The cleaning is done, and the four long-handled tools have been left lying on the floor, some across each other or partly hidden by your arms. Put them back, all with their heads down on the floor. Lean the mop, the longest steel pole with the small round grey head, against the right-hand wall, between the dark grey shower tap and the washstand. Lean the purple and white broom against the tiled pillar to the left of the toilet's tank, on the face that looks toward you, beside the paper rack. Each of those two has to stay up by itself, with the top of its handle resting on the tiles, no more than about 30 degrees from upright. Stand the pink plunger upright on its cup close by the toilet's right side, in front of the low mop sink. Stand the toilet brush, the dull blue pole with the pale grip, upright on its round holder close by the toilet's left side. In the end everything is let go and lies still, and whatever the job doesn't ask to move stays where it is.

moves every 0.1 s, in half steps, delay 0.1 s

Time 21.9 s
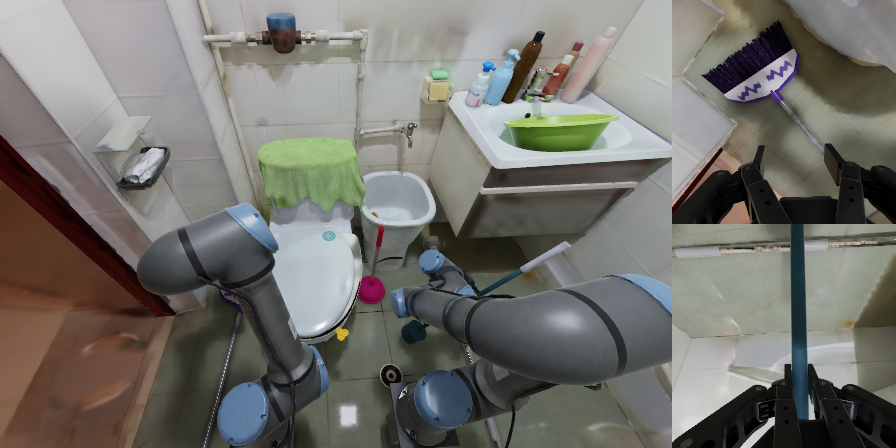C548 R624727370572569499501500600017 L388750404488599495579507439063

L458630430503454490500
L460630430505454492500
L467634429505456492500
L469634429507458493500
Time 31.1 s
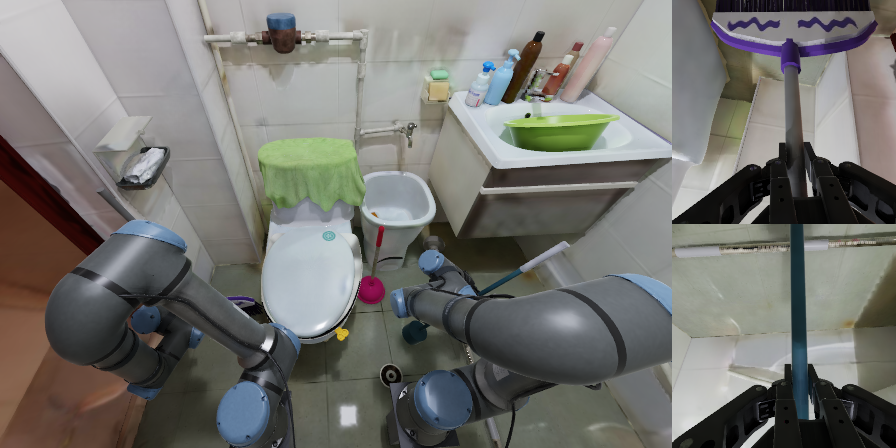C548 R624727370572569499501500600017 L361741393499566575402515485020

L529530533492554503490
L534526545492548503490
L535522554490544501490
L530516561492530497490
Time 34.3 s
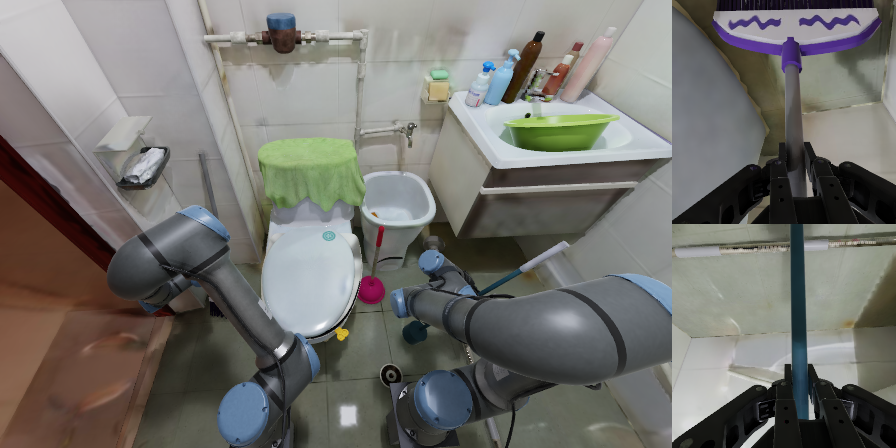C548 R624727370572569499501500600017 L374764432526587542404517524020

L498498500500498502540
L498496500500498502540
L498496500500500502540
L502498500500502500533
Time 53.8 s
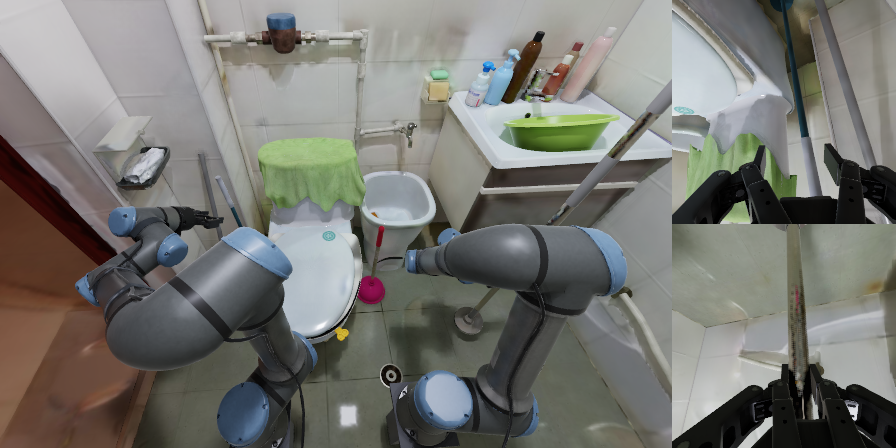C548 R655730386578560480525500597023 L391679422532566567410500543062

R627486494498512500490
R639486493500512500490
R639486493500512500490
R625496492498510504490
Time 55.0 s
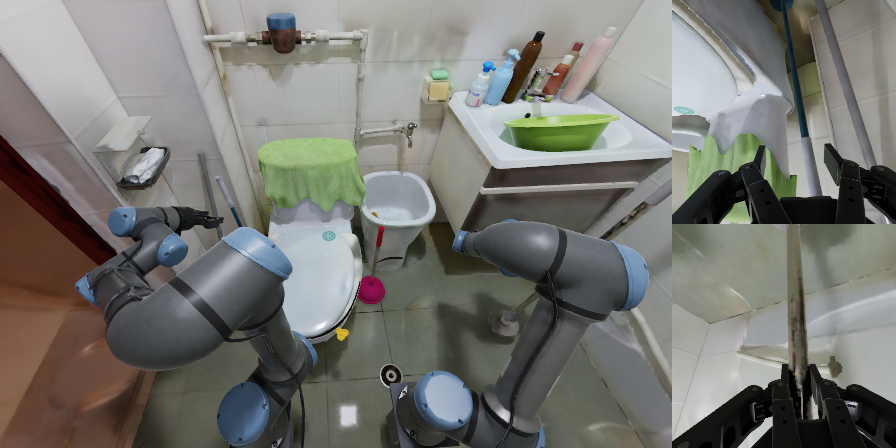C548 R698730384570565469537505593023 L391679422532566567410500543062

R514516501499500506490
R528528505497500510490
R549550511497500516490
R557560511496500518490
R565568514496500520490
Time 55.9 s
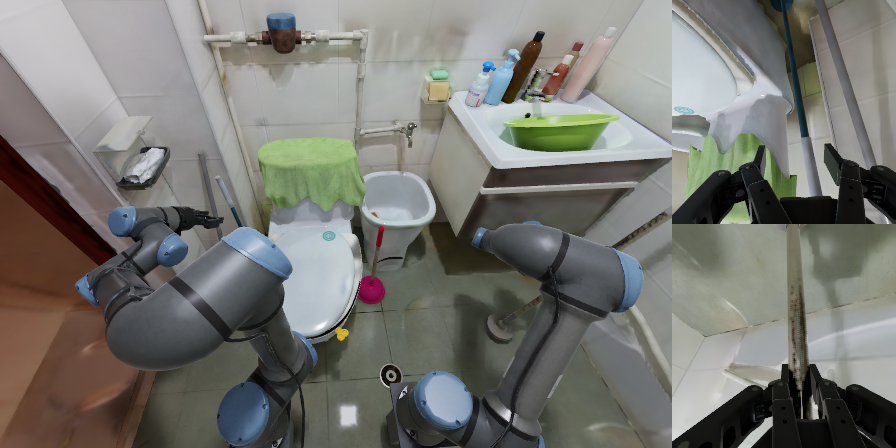C548 R714746388557575466535515592023 L391679422532566567410500543062

R522518504499500508490
R516514502497500506490
R516512503497500506490
R516510502497500506490
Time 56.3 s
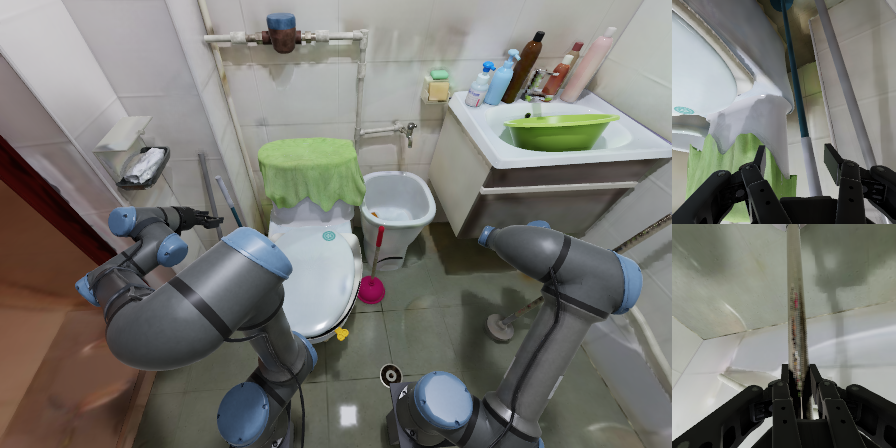C548 R718749388553577465534517592023 L391679422532566567410500543062

R516506502
R510504501
R504504500
R500504500500502502540
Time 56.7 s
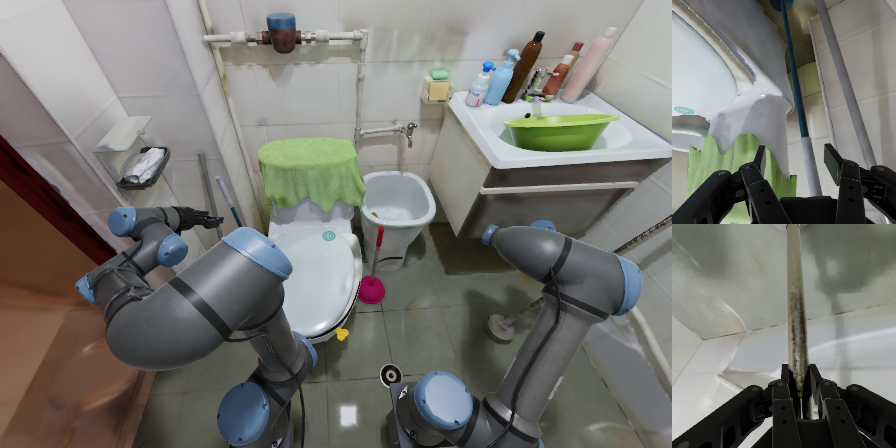C548 R721749389552578465534519592023 L391679422532566567410500543062

R500506500500500502540
R500506500500500502540
R498506498500500500531
R498504498500500500520
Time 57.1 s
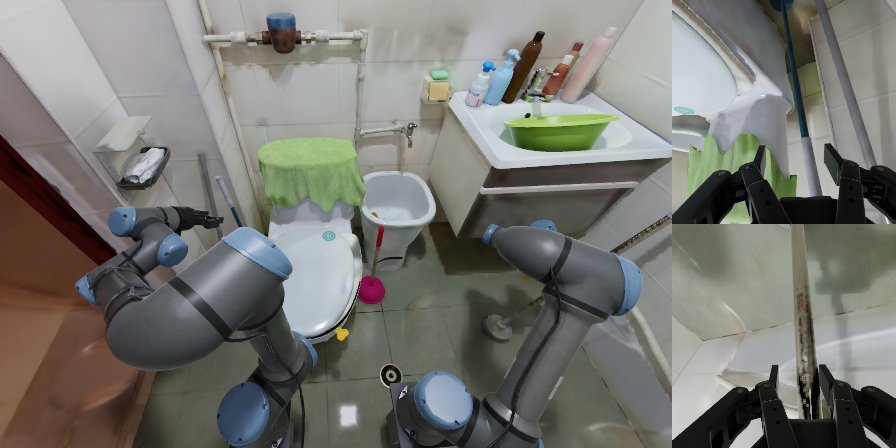C548 R721749389552578465534519592049 L391679422532566567410500543062

R498504498500500500508
hold
hold
hold
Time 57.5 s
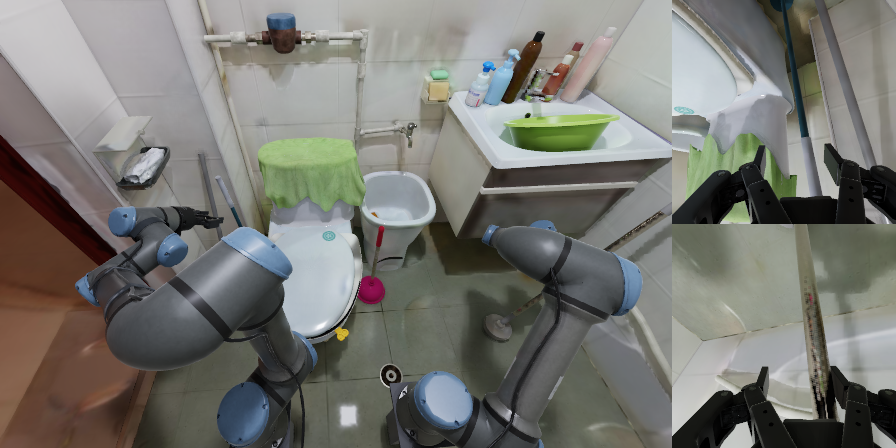C548 R721750389552578465534519592063 L391679422532566567410500543062

R498502496
R499502492
R501500486
R503496484
R503494484
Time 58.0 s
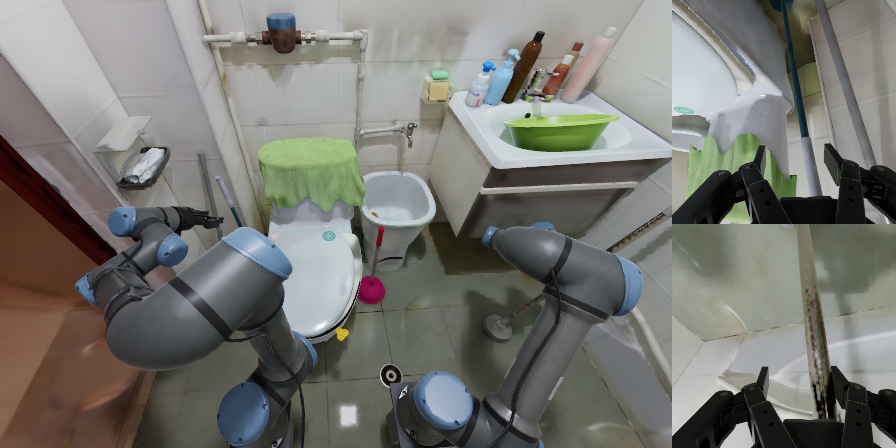C548 R720751387551578465534519592064 L391679422532566567410500543062

R501496486
R501496490
R503496492
R502494496
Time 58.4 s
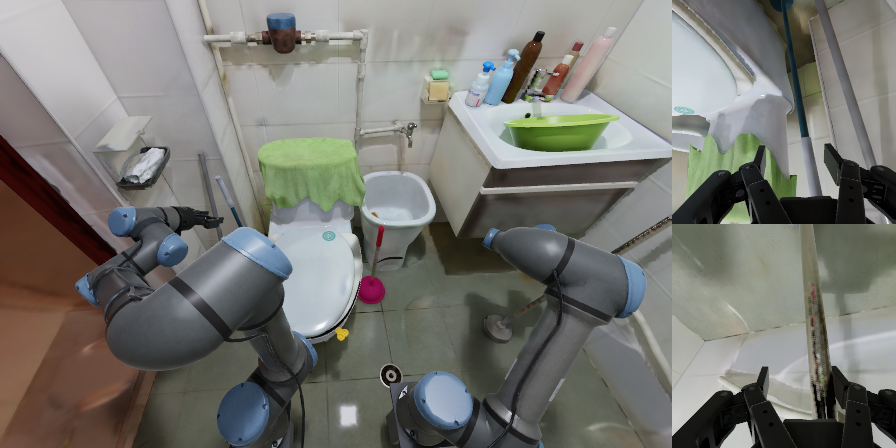C548 R721751385551578465534519592064 L391679422532566567410500543062

R502494496
R500494498500500500524
R502496500500500500524
R502496500500500500524
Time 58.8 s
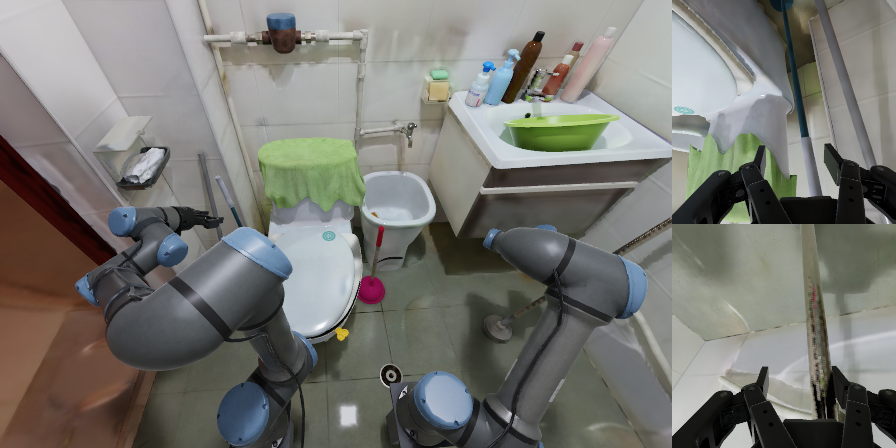C548 R721751384551578465534519592070 L391679422532566567410500543062

R502496502500500500512
hold
hold
hold
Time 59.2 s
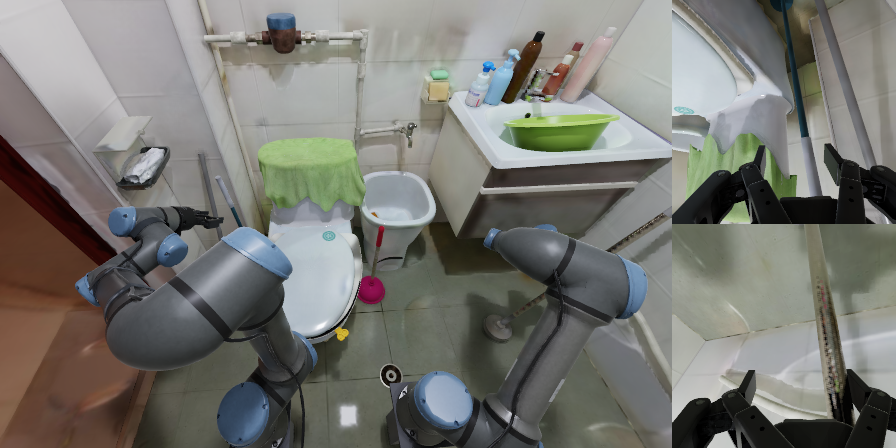C548 R721750384551578464534519592088 L391679422532566567410500543062

hold
hold
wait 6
R500500502502494500489
R501502506506488501489
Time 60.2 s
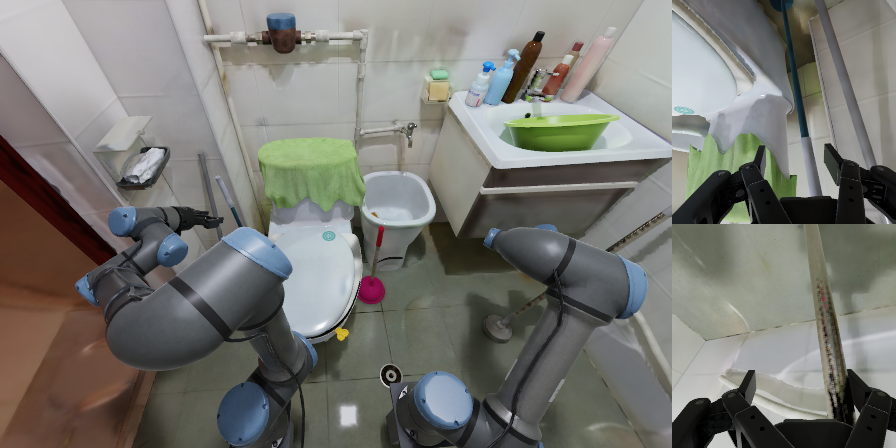C548 R721750384551578465534519592088 L391679422532566567410500543062

R501504510510476501478
R501506512512470503487
R501506514512464503476
R500506516512462503486
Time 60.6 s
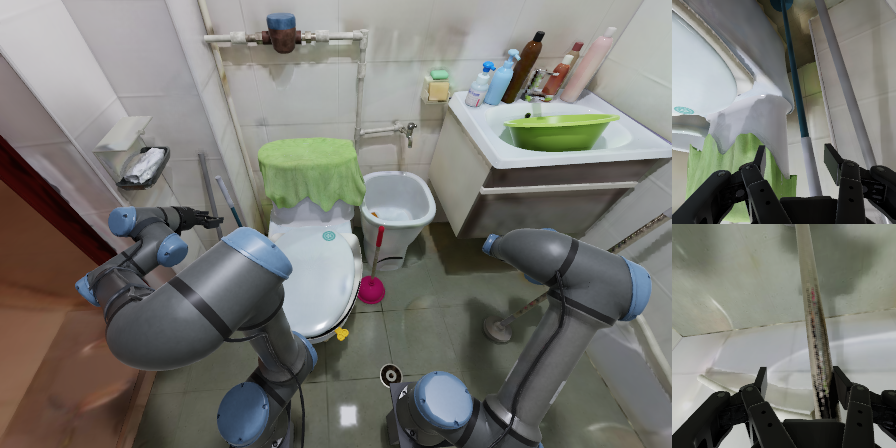C548 R721750387555581477520514597066 L391679422532566567410500543062

R500508516514462503479
R500508516514460503490
R501506514514464503486
R501506512510468503494
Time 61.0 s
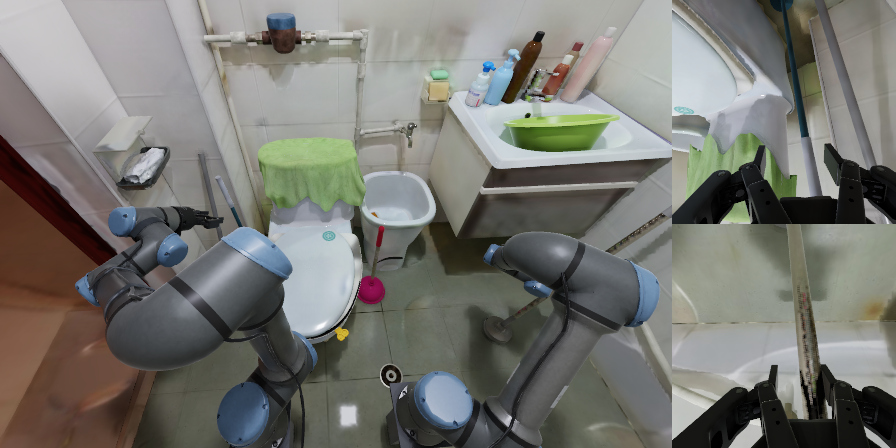C548 R721751390556583498496505600044 L391679422532566567410500543062

R499506508508478503491
R500506504504484502500
R498506500502492502462
R500506498500496502465
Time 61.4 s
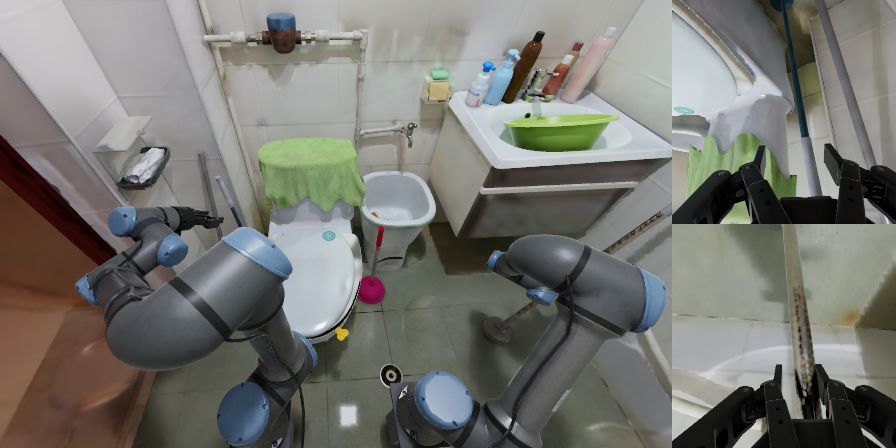C548 R721751392555583510482500598035 L391679422532566567410500543062

R498506496500500500466
R498506496500500500478
R498506496500500500478
R498506498500500502477
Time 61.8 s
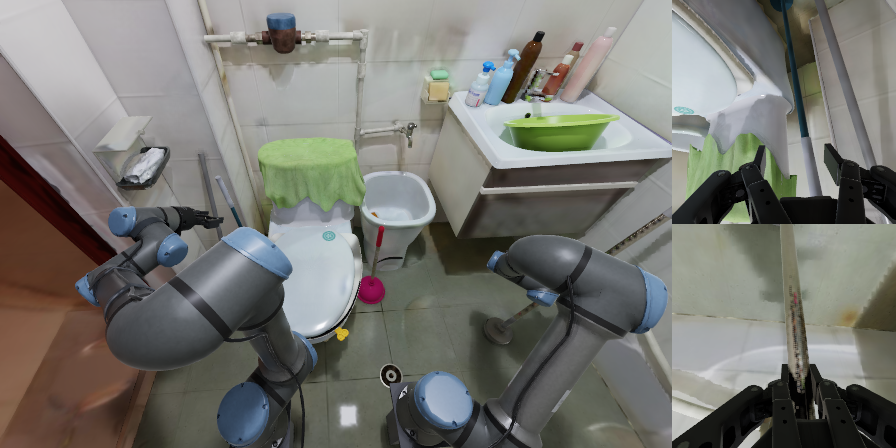C548 R721751392555583511481500598023 L391679422532566567410500543062

R498506498
R500506498
R500506498
R498506498
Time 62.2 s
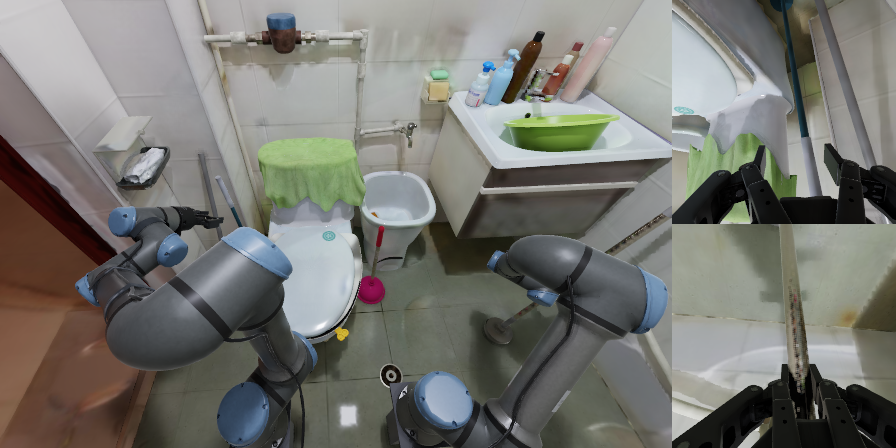C548 R721751392554583511481500598023 L391679422532566567410500543062

R498506496
R498506496
R498506496
R498506496
R498506496
R498506496
R498506496
R498506496
R498506496
R498506496
R498506496
R498506496
R498506496
R496502496
R494498495498502498490
R494496497498504498490
R496492502498506496490
R502488504498512496490
R505484507499516494490
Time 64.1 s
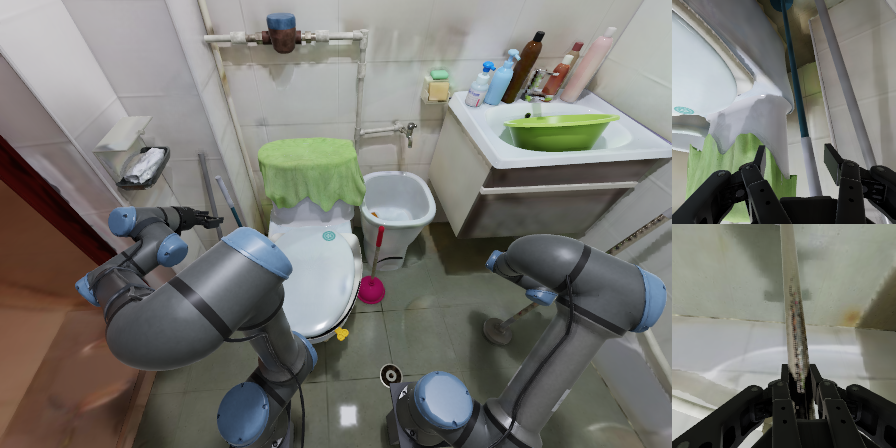C548 R720751392555583508484501599023 L391679422532566567410500543062

R511484509497522494490
R511486509494524495490
R515490511494526495490
R515494509494528495490
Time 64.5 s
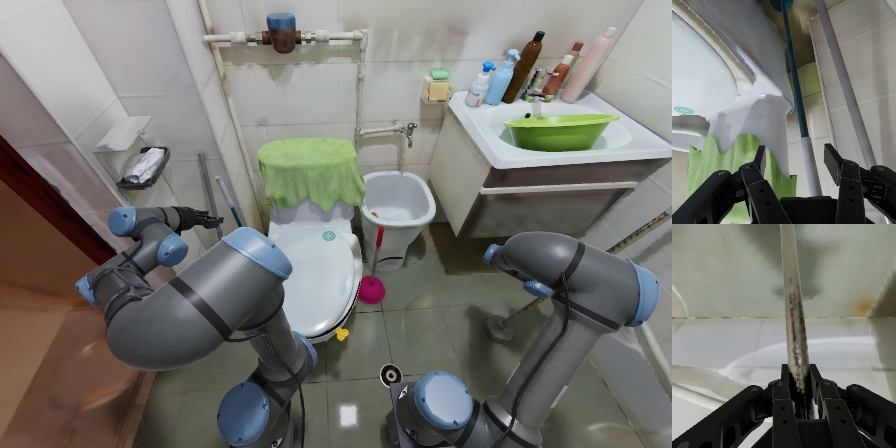C548 R722749393558581498497504600023 L391679422532566567410500543062

R517496512494526495490
R517498510494526495490
R517502510494522497490
R515504509496520498490
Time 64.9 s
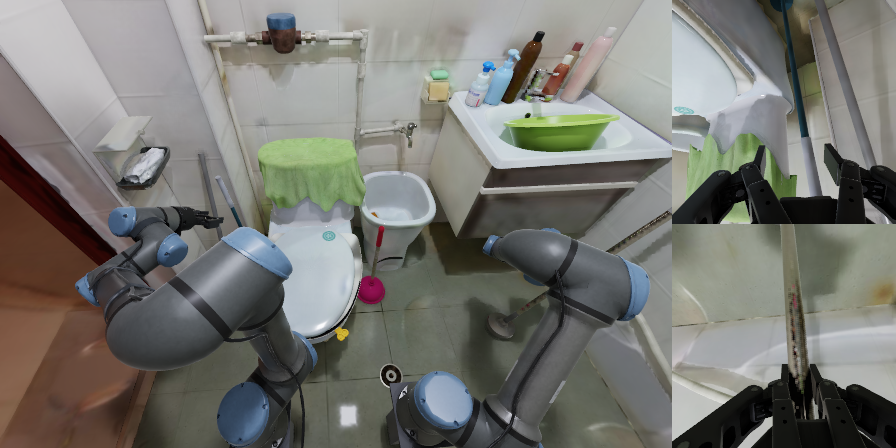C548 R725749394558580486513508599023 L391679422532566567410500543062

R511506507496512500490
R510506505498508500490
R508506503
R508508503
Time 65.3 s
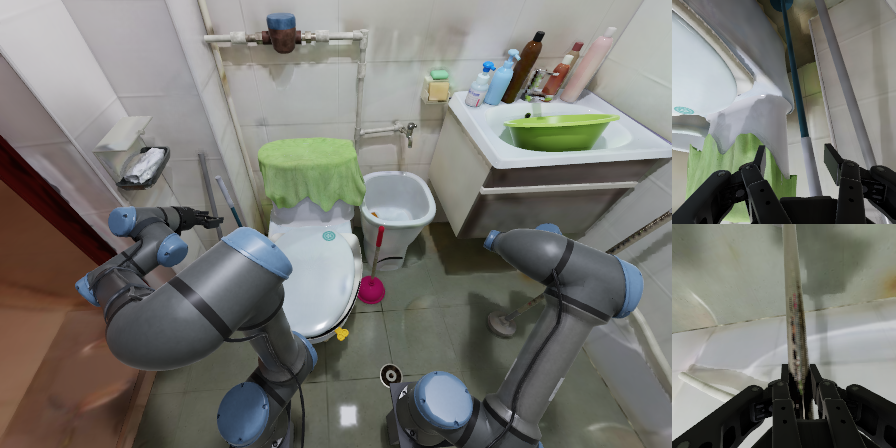C548 R727750395557579479521510597023 L391679422532566567410500543062

R504508500
R502506498
R498506498500500502540
R498506498500500502540
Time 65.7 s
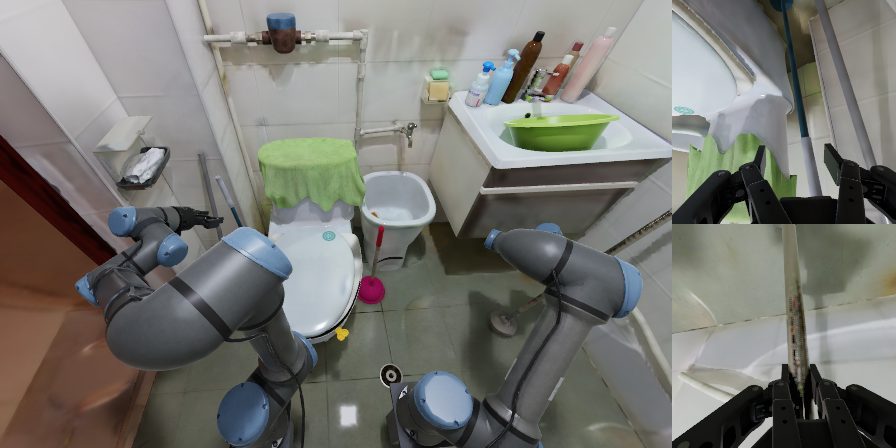C548 R728750396557579479521510597023 L391679422532566567410500543062

R498506498500500502540
R502502498500500500532
R502500500500500500520
R500500500500500500508
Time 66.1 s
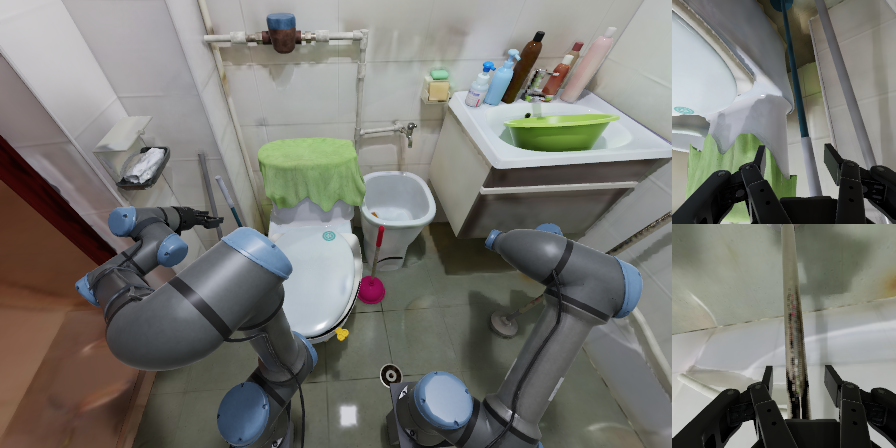C548 R728751396557580479521510597059 L391679422532566567410500543062

hold
hold
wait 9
R487482505
R475464508
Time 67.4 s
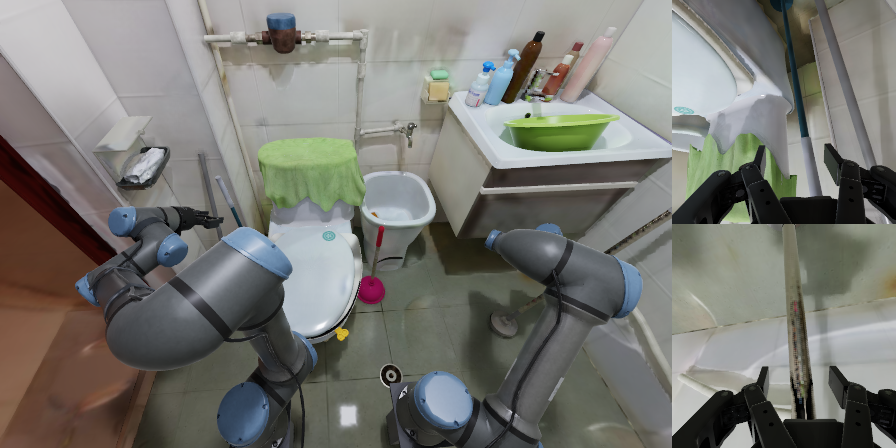C548 R728751396557580479521510597063 L391679422532566567410500543062

R456438514
R446426517
R427410509
R414404498
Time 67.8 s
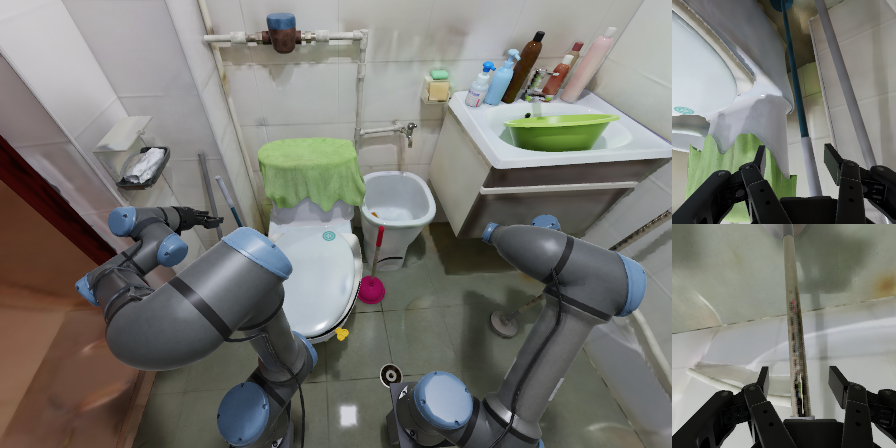C548 R720740398557580479521510597063 L391679422532566567410500543062

R413408488
R421418490
R439438490
R448450493
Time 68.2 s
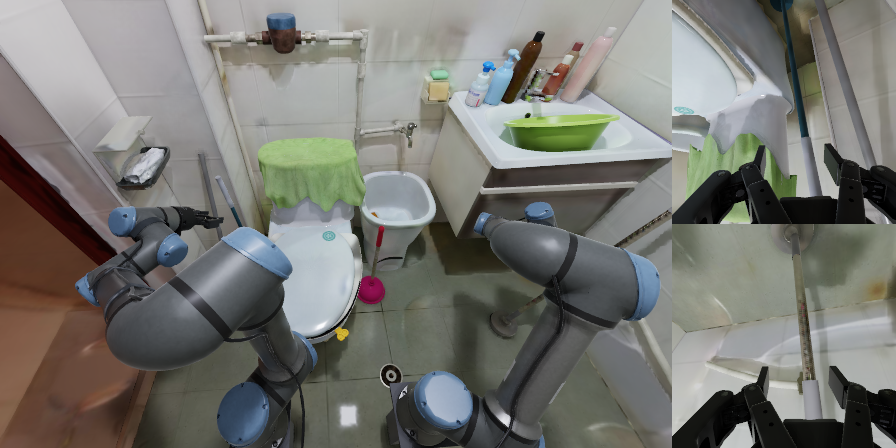C548 R705724397557580479521510597063 L391679422532566567410500543062

R472474495
R488488499
hold
hold
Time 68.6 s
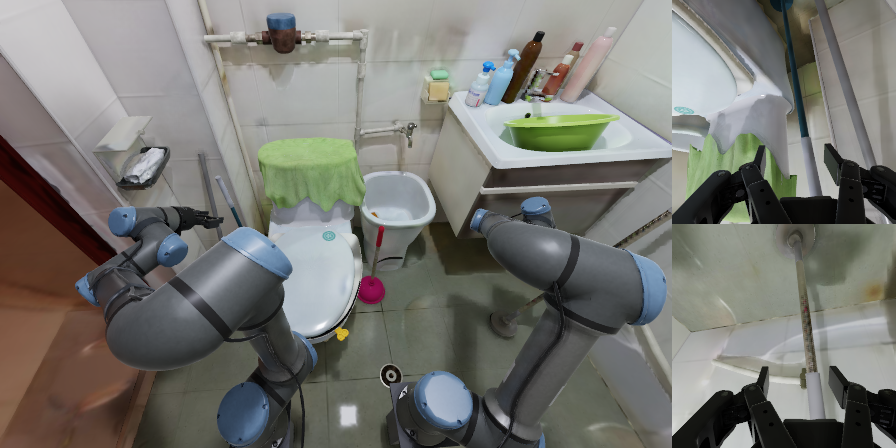C548 R700719396557580479521510597063 L391679422532566567410500543062

hold
hold
hold
hold
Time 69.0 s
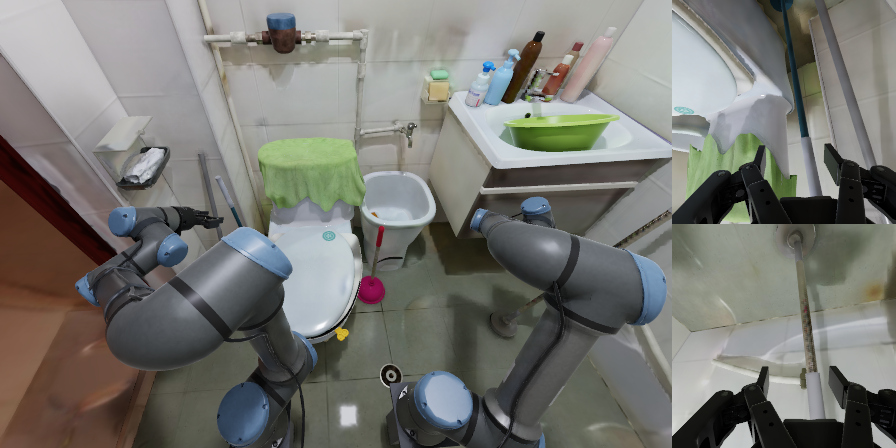C548 R700719396557580479521510597063 L391679422532566567410500543062

hold
hold
hold
hold
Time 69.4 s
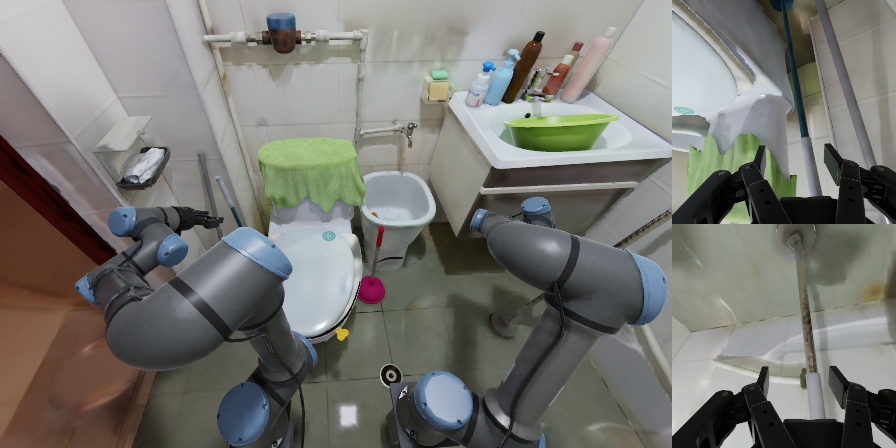C548 R700719396557580479521510597063 L391679422532566567410500543062

hold
hold
hold
hold
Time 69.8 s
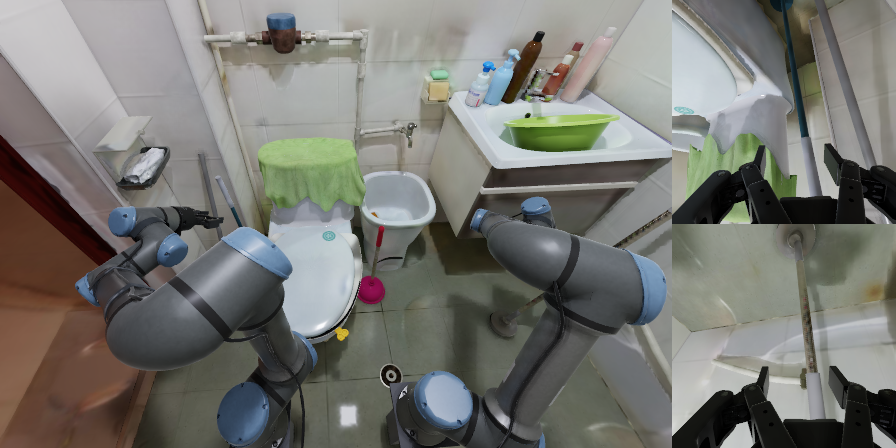C548 R700719396557580479521510597063 L391679422532566567410500543062

done
